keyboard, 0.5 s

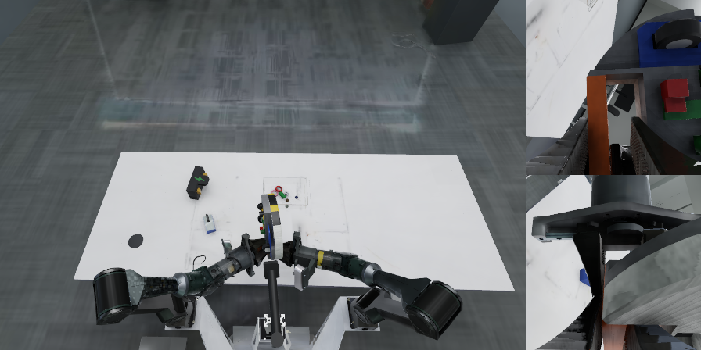R 21 861 259, -94 21 26, -5 -86 50, 13. L -8 866 280, 80 24 55, -6 -88 47, 30. Camera 1059, -2 85 53, 100 2 0

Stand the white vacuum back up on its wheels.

R> f1 s1 x13 L> a31 r19 s20 i3 e1 l1
